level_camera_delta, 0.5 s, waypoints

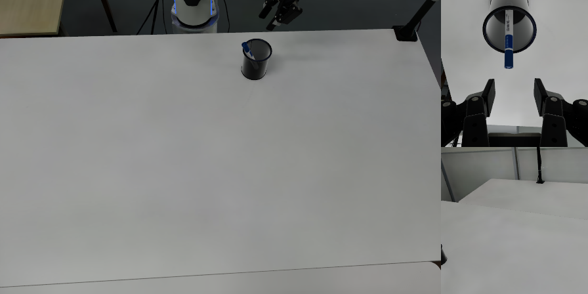R 144 643 685, -47 86 -20, 34 -3 -94, 47. Camera 858, 2 91 42, 100 -2 0

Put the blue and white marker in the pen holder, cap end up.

R502495507503500500501
